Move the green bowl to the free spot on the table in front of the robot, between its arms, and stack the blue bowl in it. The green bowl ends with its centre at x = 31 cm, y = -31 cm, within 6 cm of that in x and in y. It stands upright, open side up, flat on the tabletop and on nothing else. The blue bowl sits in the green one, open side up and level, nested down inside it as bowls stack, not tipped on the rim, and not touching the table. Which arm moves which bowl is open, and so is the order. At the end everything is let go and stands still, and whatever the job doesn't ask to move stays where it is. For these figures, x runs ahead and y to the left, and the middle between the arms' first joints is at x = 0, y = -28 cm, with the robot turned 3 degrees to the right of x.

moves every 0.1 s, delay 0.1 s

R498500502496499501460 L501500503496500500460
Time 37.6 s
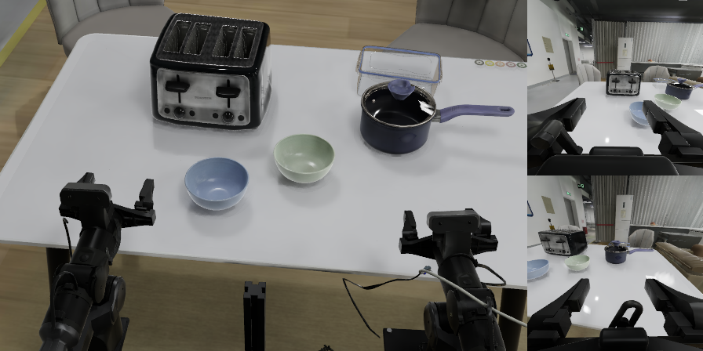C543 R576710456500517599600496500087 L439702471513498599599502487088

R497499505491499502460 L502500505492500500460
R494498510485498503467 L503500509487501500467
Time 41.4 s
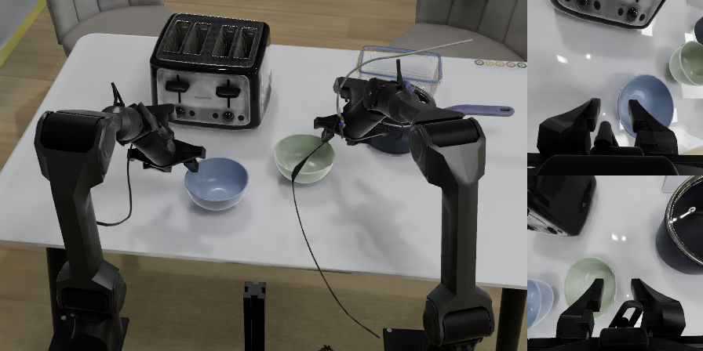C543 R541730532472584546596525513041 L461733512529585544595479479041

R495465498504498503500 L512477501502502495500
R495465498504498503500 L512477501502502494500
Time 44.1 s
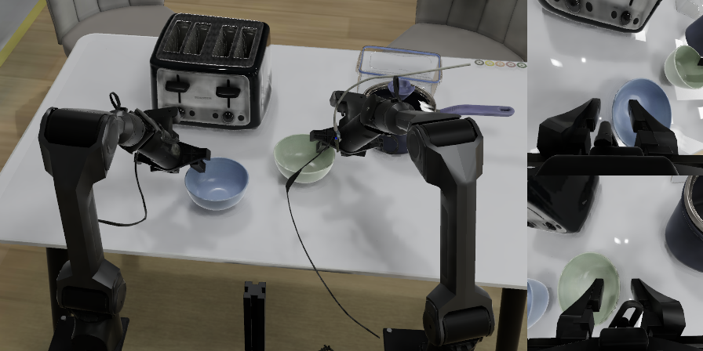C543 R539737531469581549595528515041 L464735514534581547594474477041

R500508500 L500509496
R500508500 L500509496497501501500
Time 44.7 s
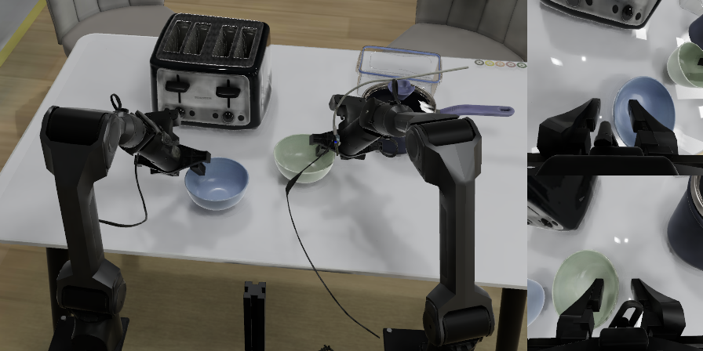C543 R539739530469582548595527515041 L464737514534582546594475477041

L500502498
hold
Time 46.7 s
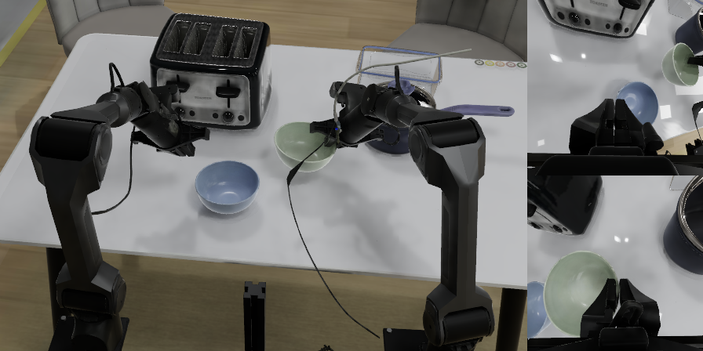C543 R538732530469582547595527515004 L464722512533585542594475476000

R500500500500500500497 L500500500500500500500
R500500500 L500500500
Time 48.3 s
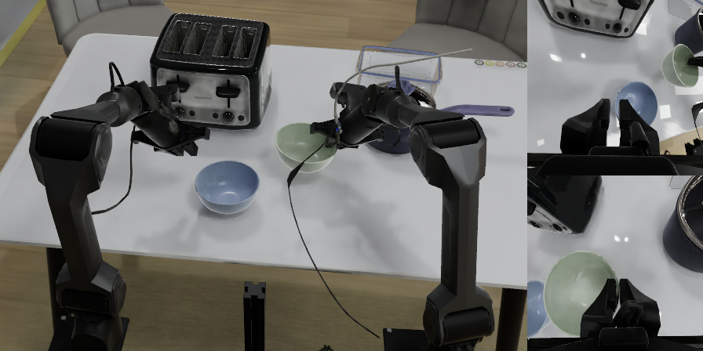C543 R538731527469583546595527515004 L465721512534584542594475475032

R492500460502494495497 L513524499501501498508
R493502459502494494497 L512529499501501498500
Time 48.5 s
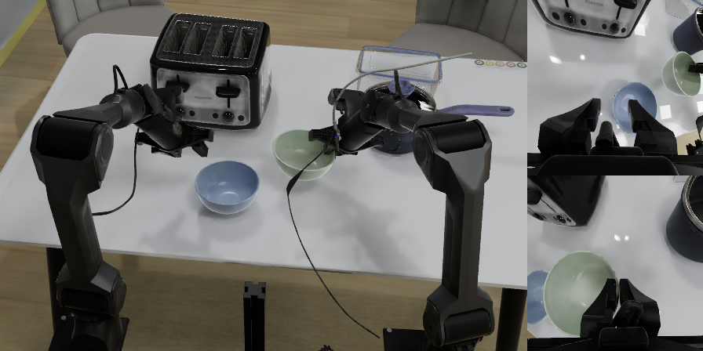C543 R536731520469583546595525518004 L467724512535584543593475474040

R494506460501494494497 L509530499
R495510463501495494497 L506528499501501499500
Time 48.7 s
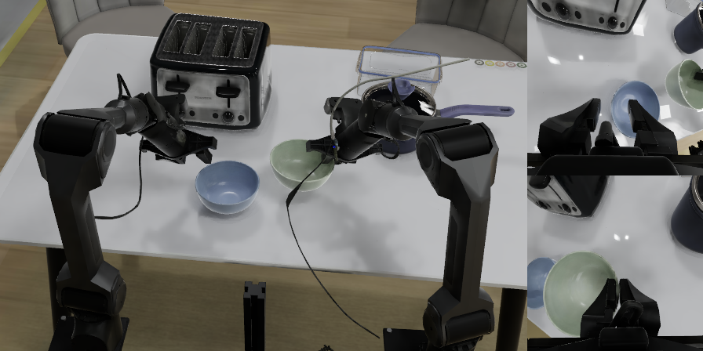C543 R535731514470584545595523521004 L468728512536583543593474473040

R496511469501495494497 L504525499
R497511474501496495497 L503522499
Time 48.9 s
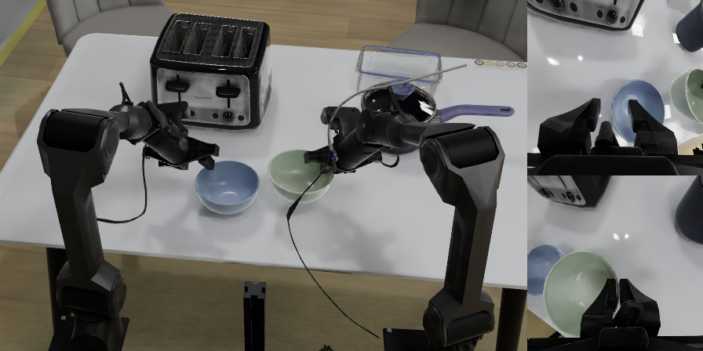C543 R534731508471585545595520524004 L469732512536583543592474472040

R498509484501497496497 L503516498
R499512489501498497497 L502512497
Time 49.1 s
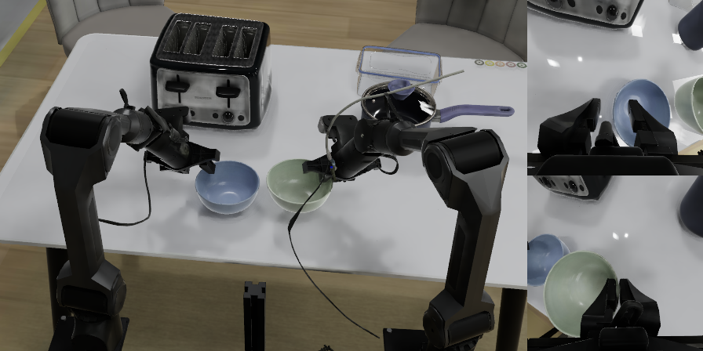C543 R533732504471585544595519526004 L469734513536582544592474472040

R500514493 L502510496
R500515494 L502509495
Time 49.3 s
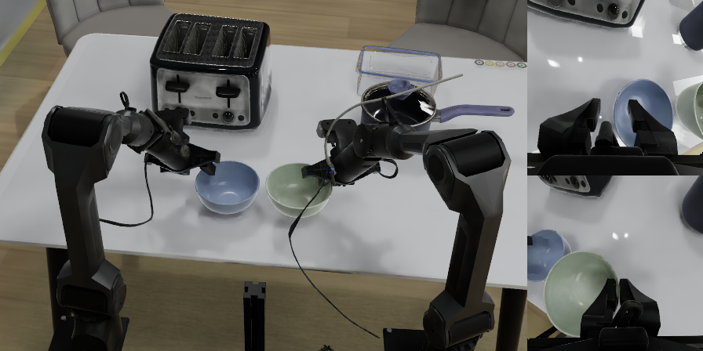C543 R533734501472585544595518527004 L469736513536582545592474472040

R500514495 L502509495
R500513496 L502509495
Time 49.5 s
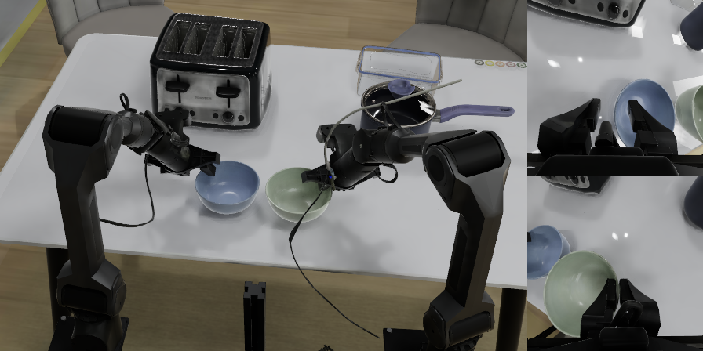C543 R533735500472585545595517527004 L469736513536582545593474472040

R500513496 L502509494
R500513496 L503508494
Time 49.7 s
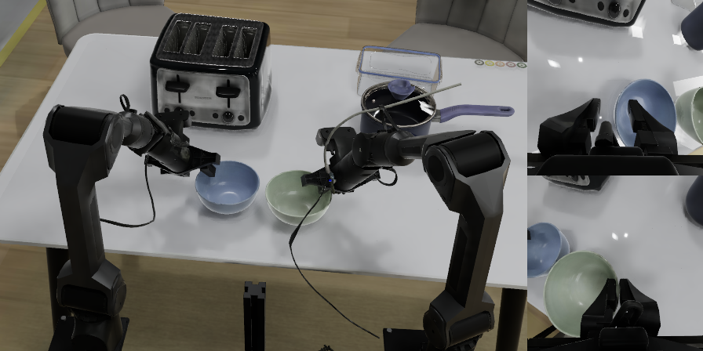C543 R533736500472585545595517527004 L469737513536582545593474472040

R500513496500499498497 L503508494
R500511498 L503507494
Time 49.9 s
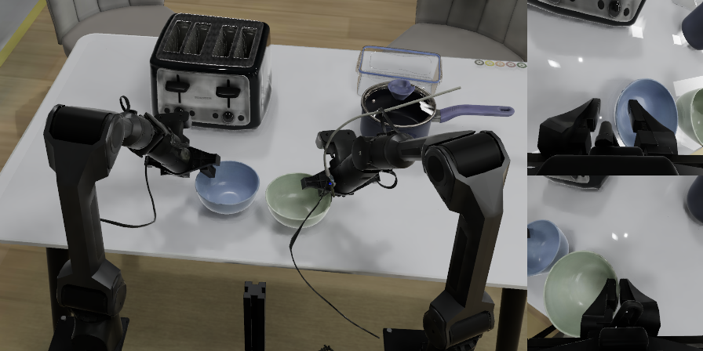C543 R533737499472585545595517527004 L469737513536582545593474472040

R500509499 L502506494
R500508500 L502505494498501499500
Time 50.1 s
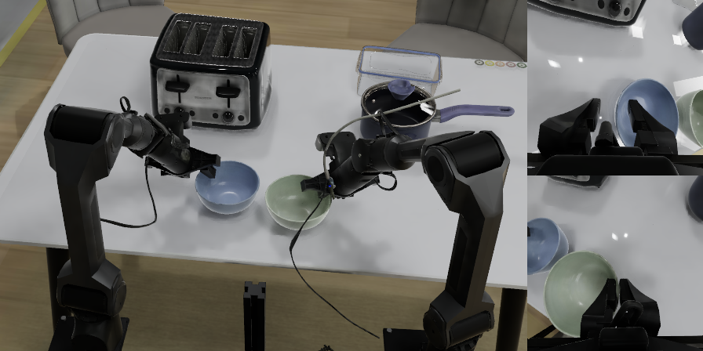C543 R533738499472585545595517528004 L469738513536582545593474472040

R500508500 L502505494497501499500
R500508500 L502505494497501499500
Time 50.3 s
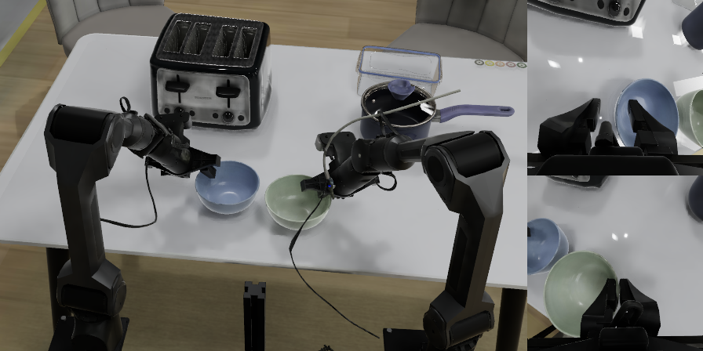C543 R533738499472585545595517527004 L470738513536582545592474472040

R501508500 L502504495
R501508500 L502503495
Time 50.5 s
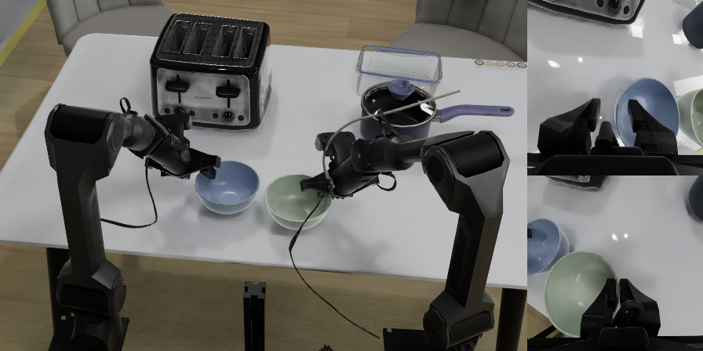C543 R532738499472584546595517527004 L470738513536582545592474472040

R501507499 L502502496
R501505499 L501501497
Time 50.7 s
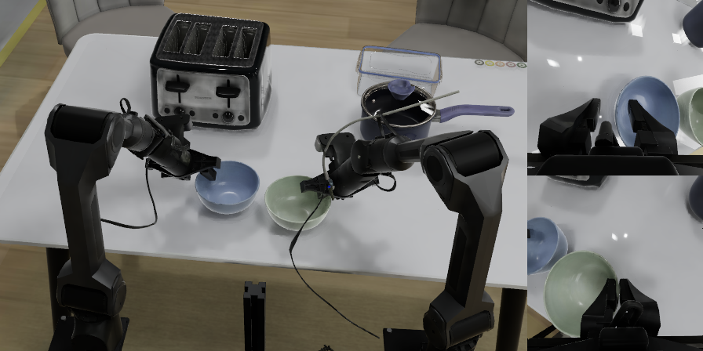C543 R533739499472585545595516528004 L470739512537582544592474472040

R500502500
hold
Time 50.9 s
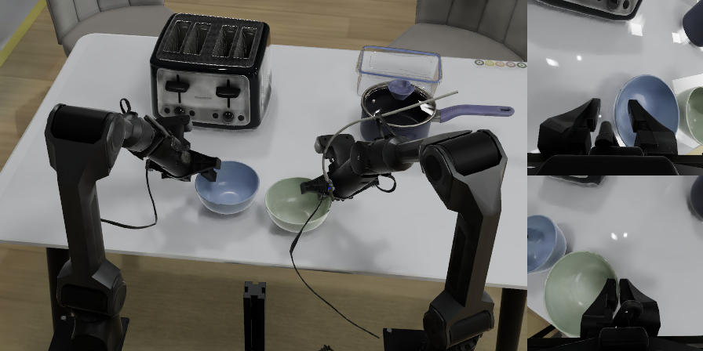C543 R533739499473585545595516528004 L470739512537582543592473472040

hold
hold
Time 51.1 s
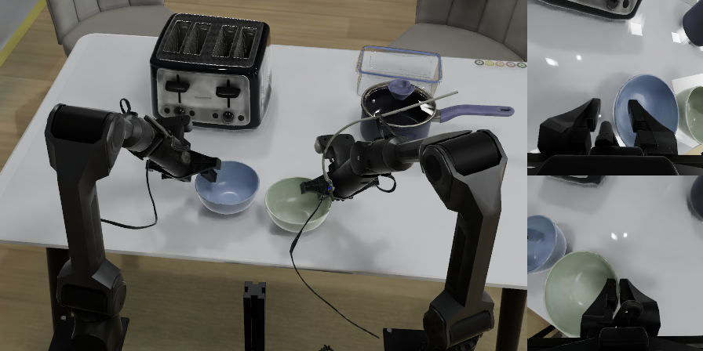C543 R533739499473585545595516528004 L470739512537582543592473472040

R500501500499499500527 L500500501500500500460
R500501500500499500527 L500500500500500500460
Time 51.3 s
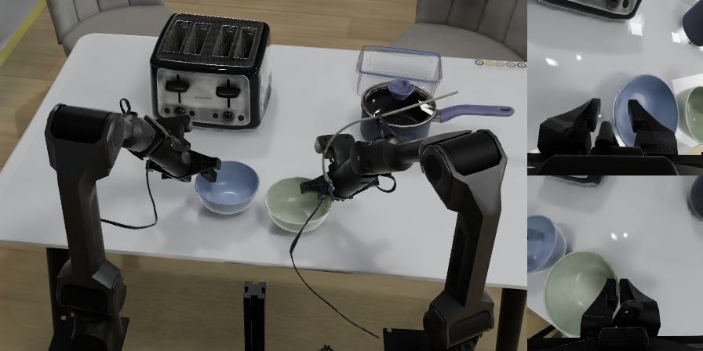C543 R533739499473585545595516528007 L470739512537582543592473472033

R500500500500500500519 L500500500500500500476
hold
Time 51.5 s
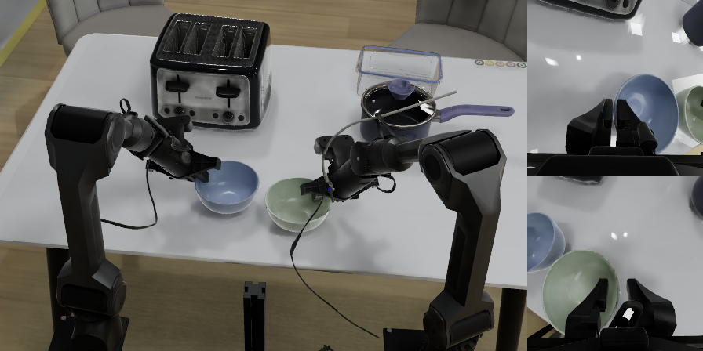C543 R533740498473585544595515529029 L470739512537582543592473472005

hold
hold
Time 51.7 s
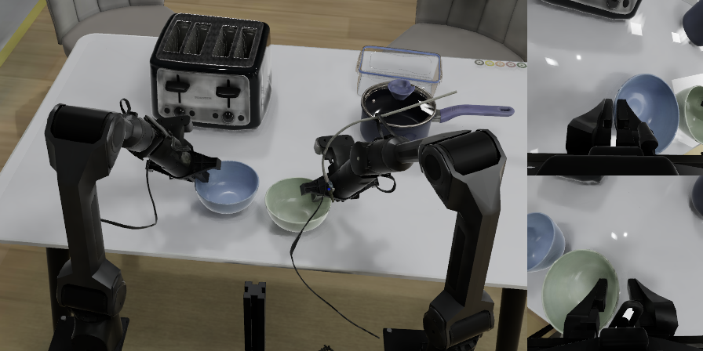C543 R533740498473585544595515528030 L470739512537582543592473472004

hold
R501486499 L500488501
R501473499 L500476501
R513459487501500500500 L504458500
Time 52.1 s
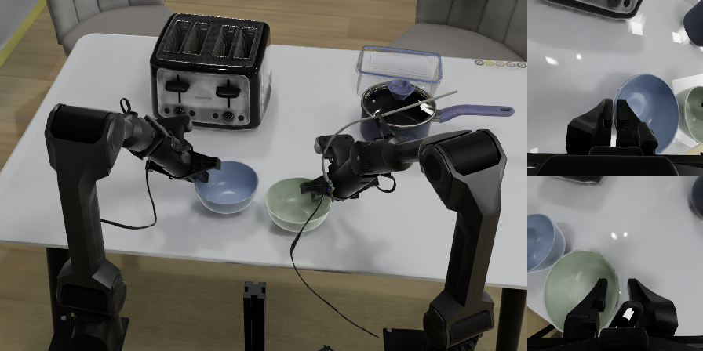C543 R533738498473585544595516528030 L470739511537583542592473472004

R525452475503499501500 L507444500
R535454464503499501500 L522443496503499499497
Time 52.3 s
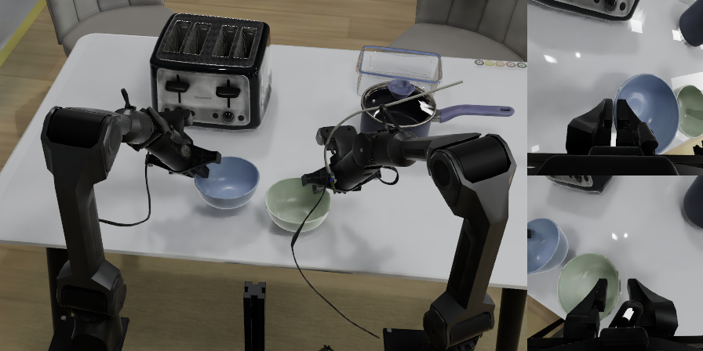C543 R534731497472584546595516528030 L470733511537584540592472472004

R540460459503499501500 L537448490503499499497
R532470464502499501500 L545465487503499499497
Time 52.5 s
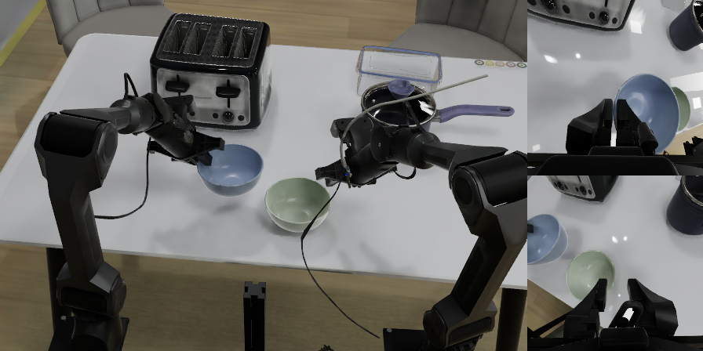C543 R542720490471582549594516529030 L476723509537584540592472472004

R525478471 L545478488504499499497
R520484477500500501500 L543486491504499498497
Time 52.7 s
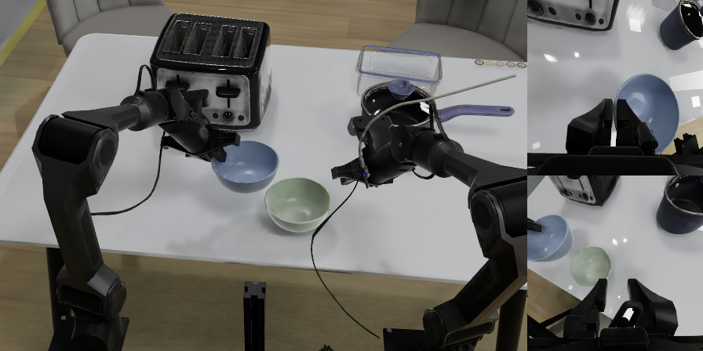C543 R546715485470581551594516530030 L483721505537585538592473472004

R513492484 L531487498505498498497
R506500490 L530489502507498497497
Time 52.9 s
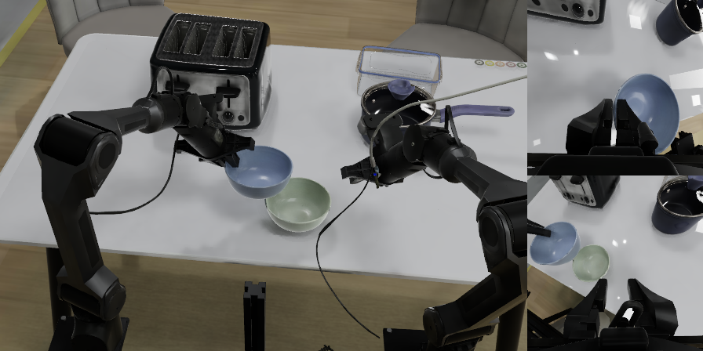C543 R549712482470580552594516529030 L489720502536585537592473473004

R502505495 L529492503507499498497
R501506497 L530494503507499497497
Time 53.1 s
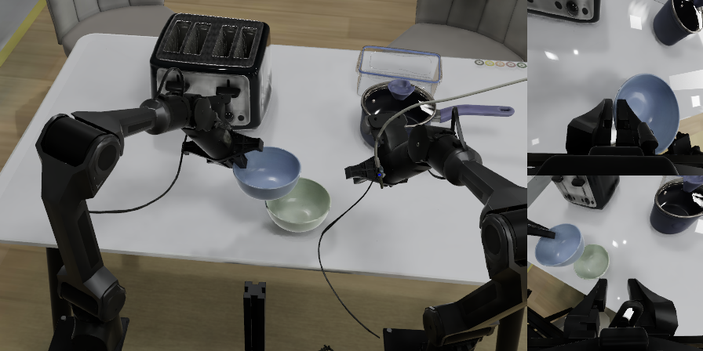C543 R549711481470580552594516530030 L492721500535586538593473473004

R500506498 L528493504507499497497
R500506498 L525492506508499497497
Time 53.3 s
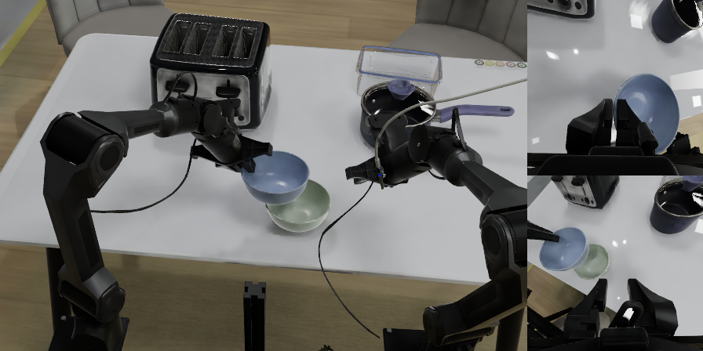C543 R549711481470580552594516530030 L495721499535586538593474474004

R500505498 L522491507508500497497
R500504499 L517489509508501496497
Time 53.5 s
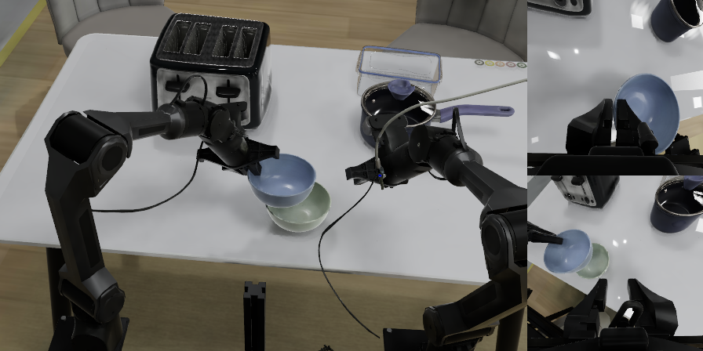C543 R549712481470580551594517529030 L498722498534586538593475475004

R500504500 L516490510507501496497
R500503500 L516491510507501496497
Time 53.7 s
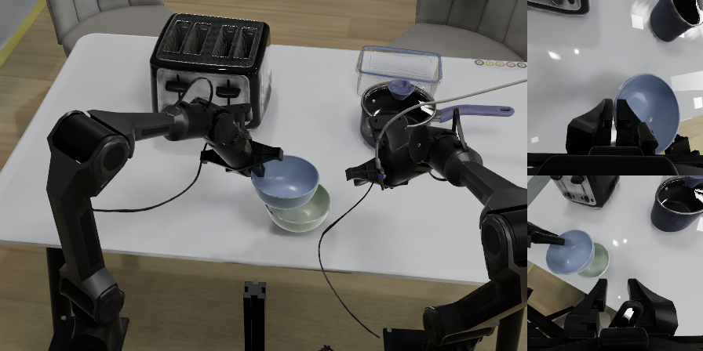C543 R549712481470580551594517529030 L499723497534586538593474475004

R500502500 L516492509507501496497
L516492509508501496497
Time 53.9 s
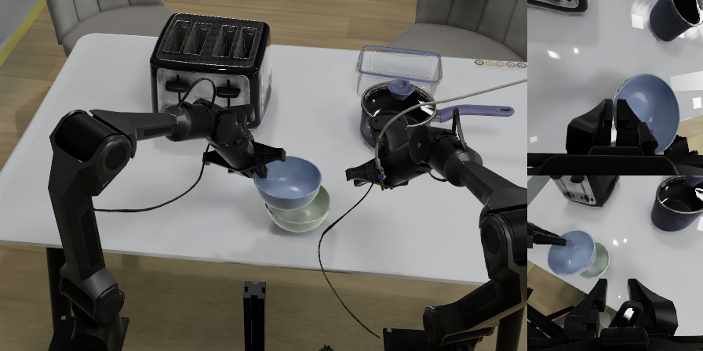C543 R549712481470581551594517529030 L500723497534586538593474475004

L516492509508501496497
L514491509508501496497
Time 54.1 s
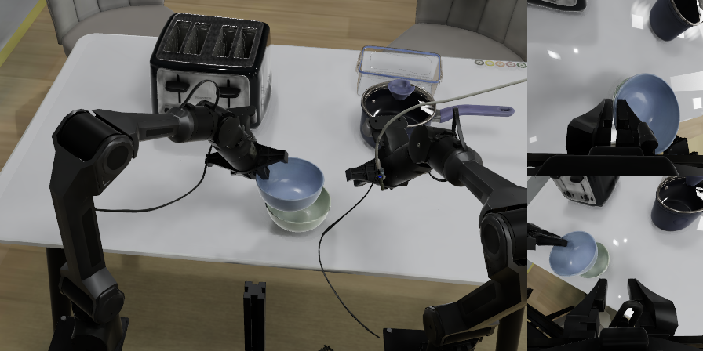C543 R549712481470581551594517529030 L501724497534586538593474475004

L512490509507502496497
L510489509507502497497
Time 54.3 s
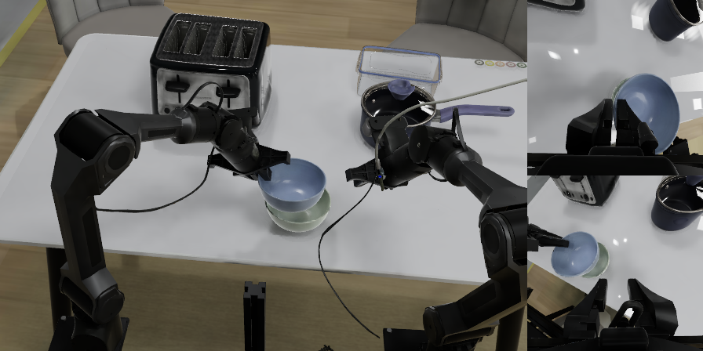C543 R549713481470581550594517529030 L502724497534586539593474476004

L509489509507502497497
L509488510507502497497
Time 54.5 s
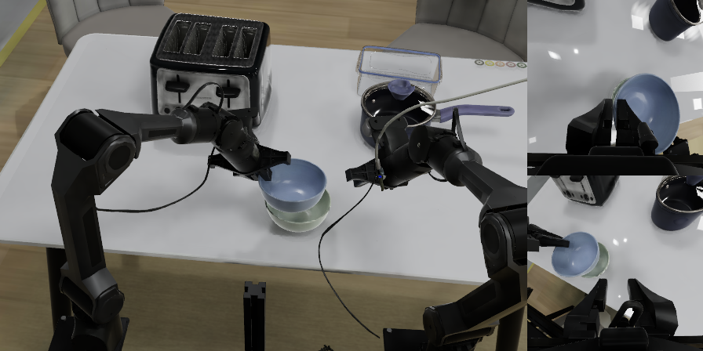C543 R549713481470581550594517529030 L502725497534586539593474476004

L509488510507502496497
L508489508506502497497
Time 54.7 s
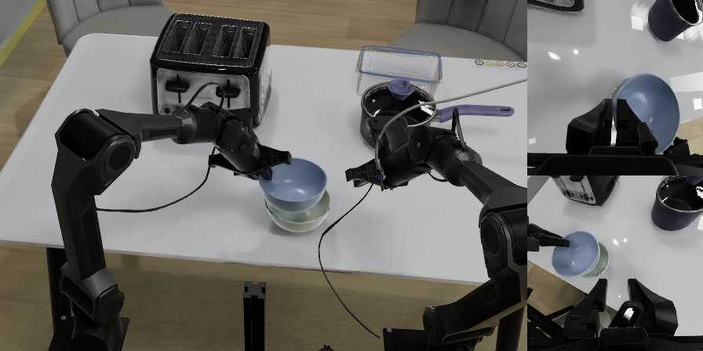C543 R549713481470581550594517529030 L502724497534585540593474475004

L506492506505501498497
L503495503503501499497
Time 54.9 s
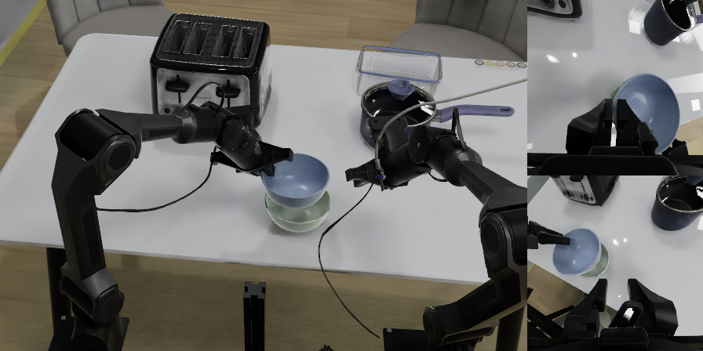C543 R549713481470581550594517529030 L504723498536583542593473474004

L501497502
hold
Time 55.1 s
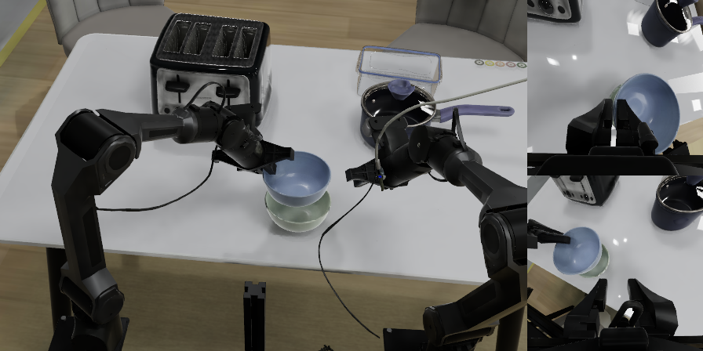C543 R549713481470581550594517529030 L504722499537583543592473472004

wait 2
L502508499
L503516498
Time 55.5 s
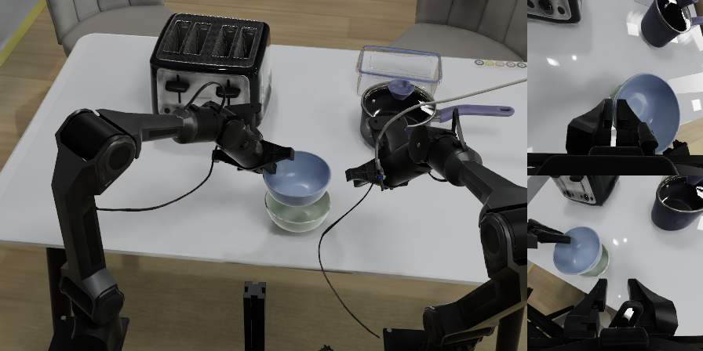C543 R549713481470581550594517529030 L504722499537582544592473472004

L504521497
L502519496
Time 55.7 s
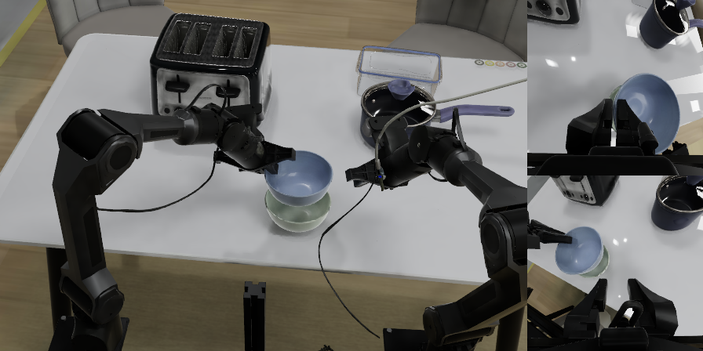C543 R549713481470581550594517529030 L505723499538581544592473472004

L500517497
L499515497
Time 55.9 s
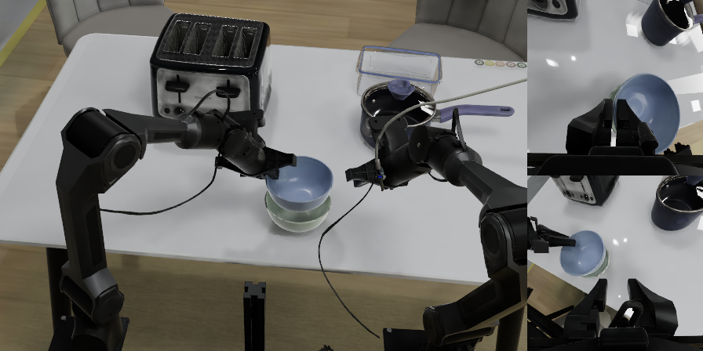C543 R549713481470581550594517529030 L506726499538582544592473472004

L499515497
L499515497
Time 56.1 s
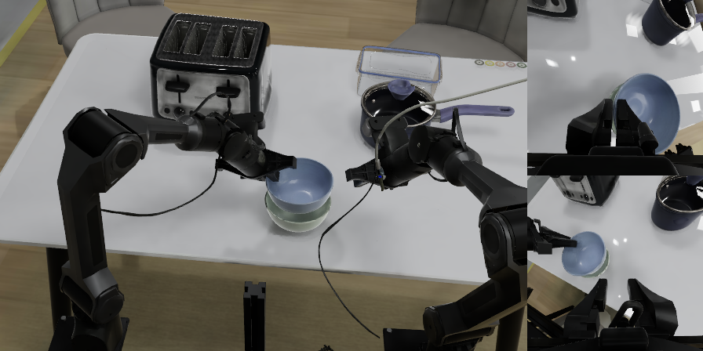C543 R549713481470581550594517529030 L506728499538581544592473472004

L499515497
L499515496
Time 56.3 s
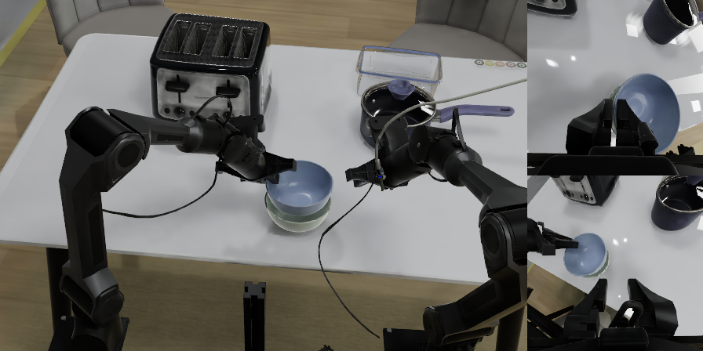C543 R549713481470581550594517529030 L506729499538581544592473472004

L499514496
L499511496
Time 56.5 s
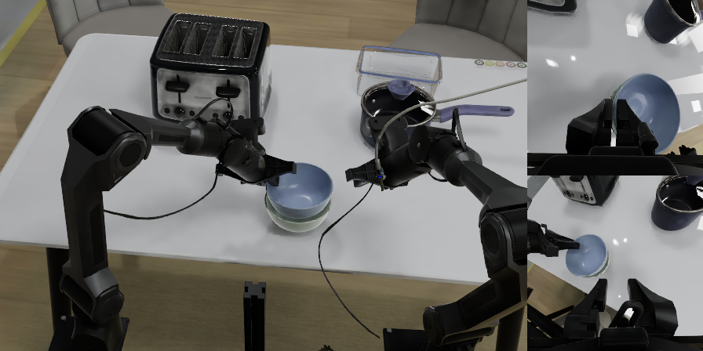C543 R549713481470581550594517529030 L506731499538581544592473472004

L499508497
L499506497
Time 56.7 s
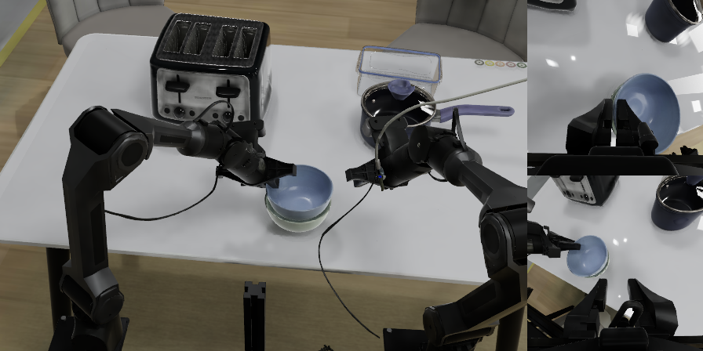C543 R549713481470581550594517529030 L506732499538581544592473472004

L499506497
L498505497
